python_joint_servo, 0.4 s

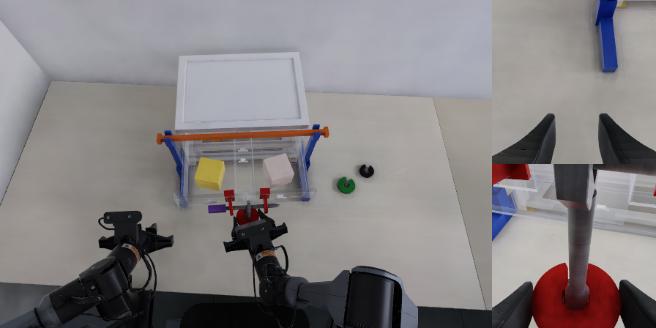R joints 71 104 -34 72 -51 -26, 229 -1 102, 82 31 -47, 35 -94 -1, 62. L joints -55 44 -21 36 55 -72, 174 249 157, 60 3 -80, 7 -100 2, 31. Camera 10 -6 937, 41 2 -91, 5 -100 0
right.servo_j([1.245, 1.810, -0.597, 1.265, -0.896, -0.460])
right.gripper.move(0.062)
left.servo_j([-0.957, 0.760, -0.367, 0.630, 0.954, -1.251])
left.gripper.move(0.031)

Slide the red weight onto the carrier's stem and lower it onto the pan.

right.servo_j([1.256, 1.855, -0.578, 1.223, -0.929, -0.390])
right.gripper.move(0.021)
left.gripper.move(0.032)
